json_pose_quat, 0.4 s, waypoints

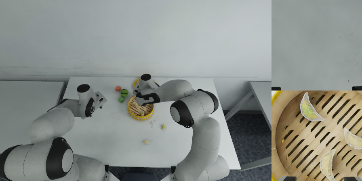R 540 -39 103, 0 -1 -100, 39 92 -1, 51. L 372 313 212, 0 0 -100, 72 -69 0, 78. Camera -115 1 1185, 56 3 -83, 2 -100 -2
{"right": {"position": [0.540, -0.039, 0.103], "rotation": [0.003, 0.197, 0.980, -0.005], "gripper": 0.051}, "left": {"position": [0.372, 0.313, 0.212], "rotation": [0.001, 0.920, 0.392, 0.000], "gripper": 0.078}}

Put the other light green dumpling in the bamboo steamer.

{"right": {"position": [0.400, -0.153, 0.101], "rotation": [-0.046, 0.141, 0.989, 0.005], "gripper": 0.052}, "left": {"position": [0.372, 0.313, 0.211]}}
